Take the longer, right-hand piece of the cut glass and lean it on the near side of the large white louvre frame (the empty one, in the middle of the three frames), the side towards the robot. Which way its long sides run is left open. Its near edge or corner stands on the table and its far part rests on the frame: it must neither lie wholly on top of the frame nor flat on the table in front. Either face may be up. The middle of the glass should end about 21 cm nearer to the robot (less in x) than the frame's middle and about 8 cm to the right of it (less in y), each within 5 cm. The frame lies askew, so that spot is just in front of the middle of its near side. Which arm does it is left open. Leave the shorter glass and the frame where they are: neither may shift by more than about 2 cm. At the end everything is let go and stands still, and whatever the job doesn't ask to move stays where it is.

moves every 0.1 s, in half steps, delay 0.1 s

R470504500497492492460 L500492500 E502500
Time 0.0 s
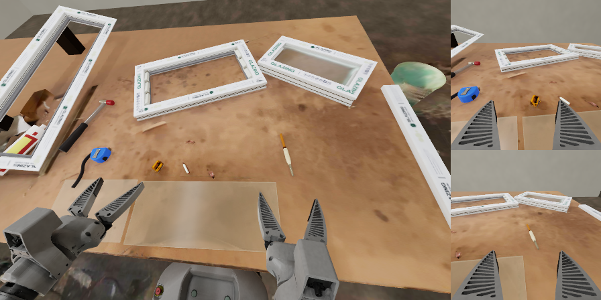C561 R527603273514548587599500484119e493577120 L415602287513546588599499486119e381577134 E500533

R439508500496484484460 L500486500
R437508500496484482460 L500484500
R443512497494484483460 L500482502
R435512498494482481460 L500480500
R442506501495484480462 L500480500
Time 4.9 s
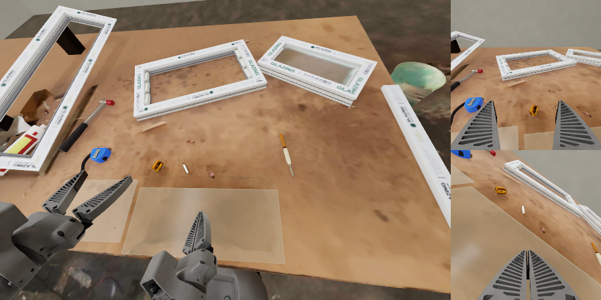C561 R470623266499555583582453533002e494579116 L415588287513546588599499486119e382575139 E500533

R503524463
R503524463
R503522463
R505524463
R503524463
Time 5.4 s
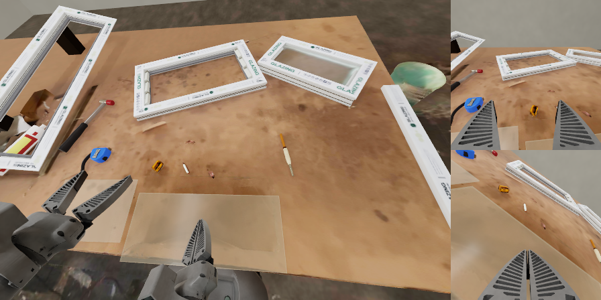C561 R470623261499555583582453533002e496581112 L415588287513546588599499486119e382575139 E500533

R503524463
R503524461
R505524461
R503524461
R503524463494500499505
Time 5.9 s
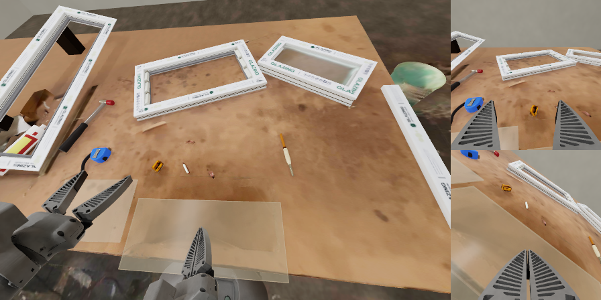C561 R471623255499555583582453533002e497583107 L415588287513546588599499486119e382575139 E500533

R503522463494500499505
R503524461
R503524461
R503524461
R503524461e496508468
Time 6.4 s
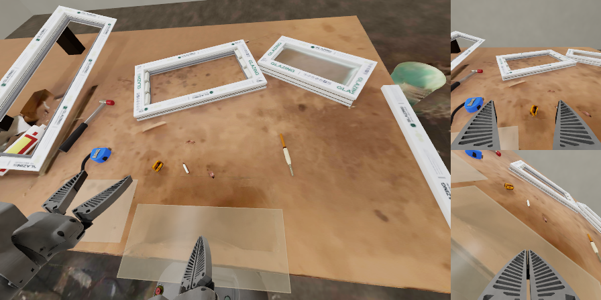C561 R471623250499555583582452533002e498584103 L415588287513546588599499486119e382575139 E500533

R503524461e496508468
R500484466
R500444472
R503448490
R506474501
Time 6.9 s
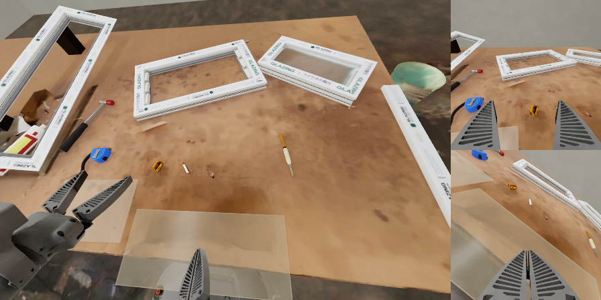C561 R471618243499558581582453534003e499585100 L415588287513546588599499486119e382575139 E500533

hold
hold
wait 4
R504500483509494489539
R506500465517488476539
R510504454520486469523
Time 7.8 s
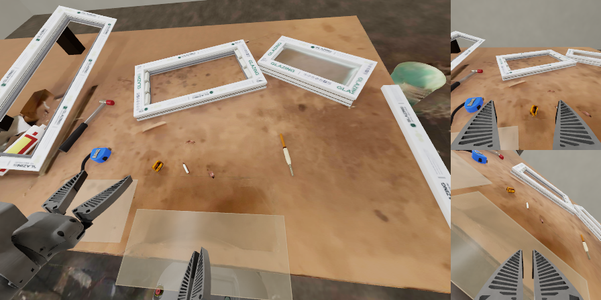C561 R471616242500554584578447534028e502585098 L415588287513546588599499486119e382575139 E500533

R514504454520486469500
R514504454521486471500
R512504454521486471500e547494427
R510504454521486471500e544490434
R506508451521486471500
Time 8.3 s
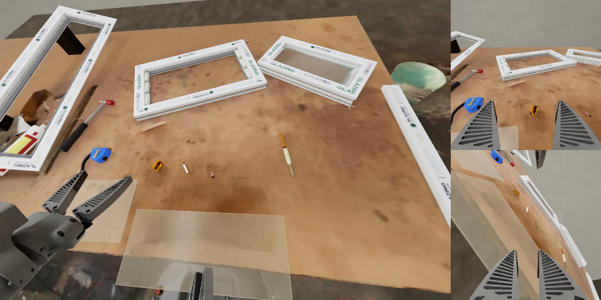C561 R474615231501537593557423529041e515585082 L415588287513546588599499486119e382575139 E500533

R508506453520486469500
R510508452518486469500
R512508454518486469500
R512508454520486469500
R509522457520486469500
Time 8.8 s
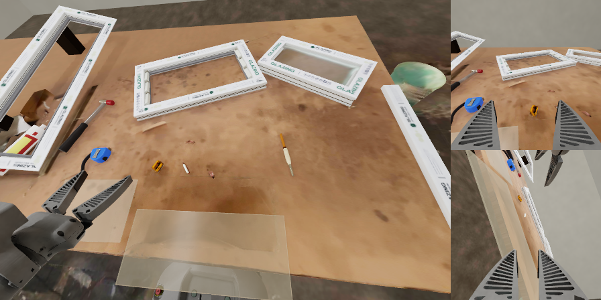C561 R476613221497518598532407518041e526581070 L415588287513546588599499486119e382575139 E500533

R507538461518486469500
R505550463518486469500
R506554467520486469500
R501550494515490478500
R499538524510494485500
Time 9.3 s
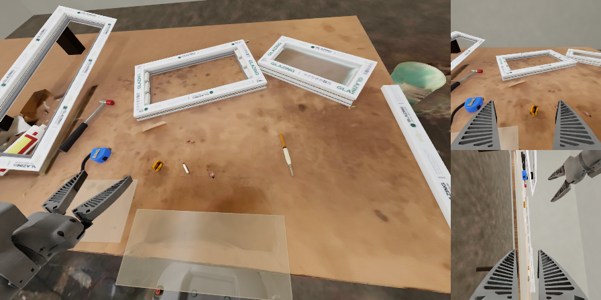C561 R477623212488503599505400503041e530579067 L415588287513546588599499486119e382575139 E500533

R492514551505496493500
R491502556
R492496551
R496498531
R495500525
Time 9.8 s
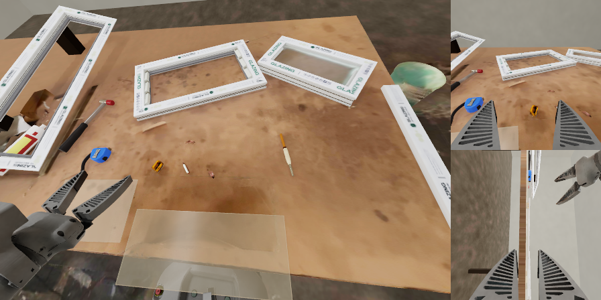C561 R476626222486500599500400500041e526582075 L415588287513546588599499486119e382575139 E500533

R495502525
R495502525
R497502521
R496502519
R498502516
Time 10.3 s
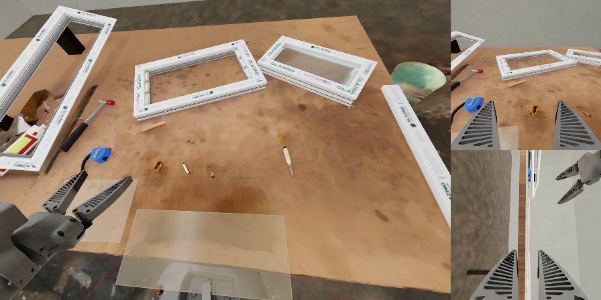C561 R475626227486500599500400500041e525583079 L415588287513546588599499486119e382575139 E500533

R498502514
R498502514
R498502514
R497502508
R498502502
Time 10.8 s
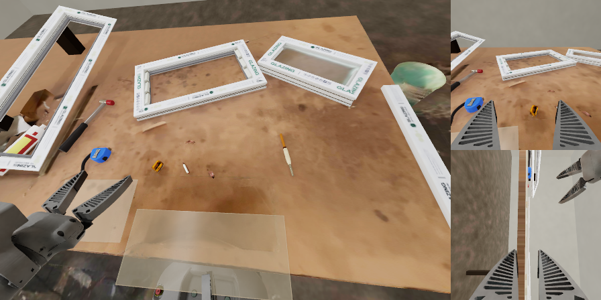C561 R475625230486500599500400500041e524583081 L415588287513546588599499486119e382575139 E500533

hold
hold
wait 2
R500502502500500500460
R500502502500500500460
R500500500500500500478
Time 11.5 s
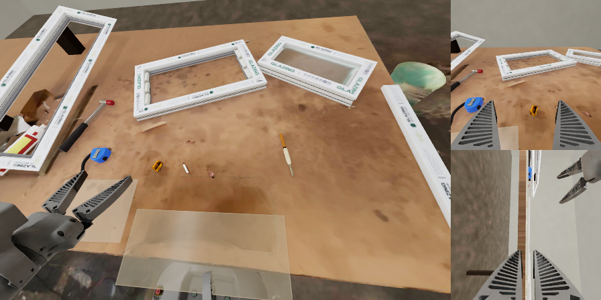C561 R475626230486500599500400500014e523583081 L415588287513546588599499486119e382575139 E500533

R498498500500500500495
R498498500500500500495
R498498500500500500495
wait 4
R500482500
R500468500
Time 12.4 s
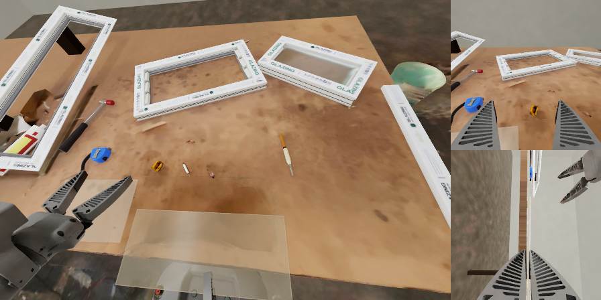C561 R475626230486501599500400501005e524583081 L415588287513546588599499486119e382575139 E500533

R501454508
R504450516
R507432539498500500495
R512416563496500501495
R514404575496500501495
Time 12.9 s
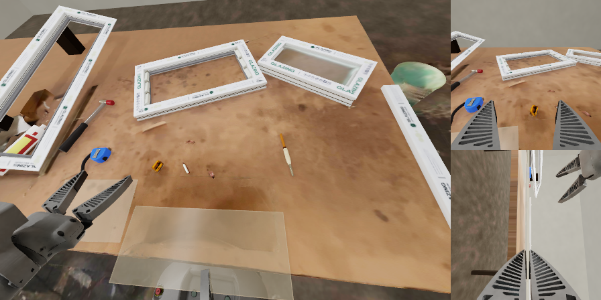C561 R474619234485506599501400507006e528581082 L415588287513546588599499486119e382575139 E500533

R516408575496502501495
R512434547
R507458521
R503482508
R503484506
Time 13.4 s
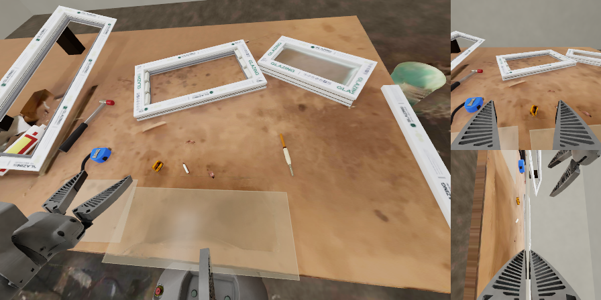C561 R476607244486511598501401511006e532579090 L415588287513546588599499486119e382575139 E500533

R503484506
R505484505
R505484505
R502486504
R502486504
R502486504 B505500500
R502486504 B510500500
R502486504 B515500500
R502488504 B519500500
R502492504 B521500500
R502494502 B521500500
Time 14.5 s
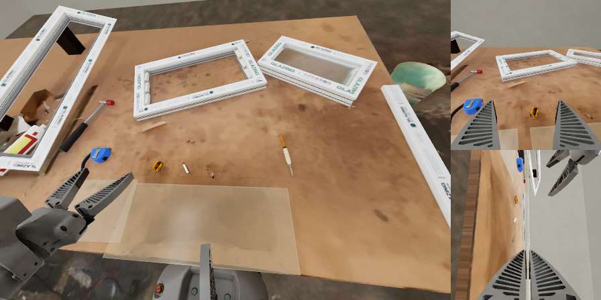C561 R477606247486509599501400510006e532579093 L416588289513546588599499486119e382575142 E500533

B522500500
B522500500
B522500500
B522500500
B521500500
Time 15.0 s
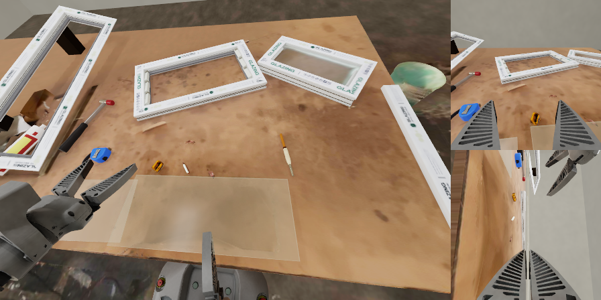C561 R477605253486509599501400509006e533579099 L416588295513546588599499486119e383575148 E500533

B521500500
B521500500
B521500500
B522500500
B522500500
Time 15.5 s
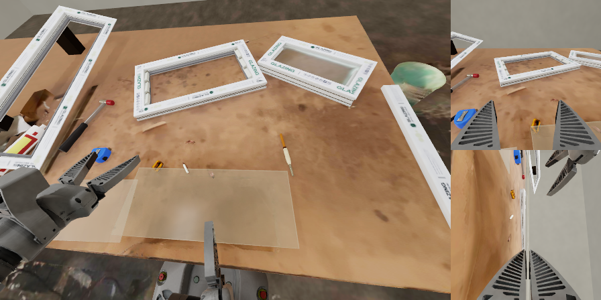C561 R478605259486509599501400509006e534579104 L417588301513546588599499486119e384575154 E500533

B522500500
B522500500
B522500500
B521500500
B521500500
